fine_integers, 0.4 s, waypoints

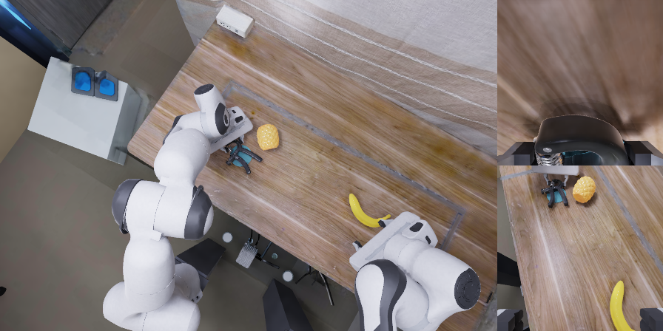R 472 -148 347, 12 35 -93, 94 -35 -1, 78. L 548 353 23, -26 -50 -83, 89 -46 0, 56. Camera 356 156 1181, 13 9 -99, 51 -86 -1
47226,-14846,34716,-23732,-16348,-4433,7800,54764,35271,2265,23453,14180,-7160,5566

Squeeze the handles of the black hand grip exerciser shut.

47225,-14838,34718,-23752,-16341,-4437,7774,54759,35303,2267,23429,14214,-7169,7796
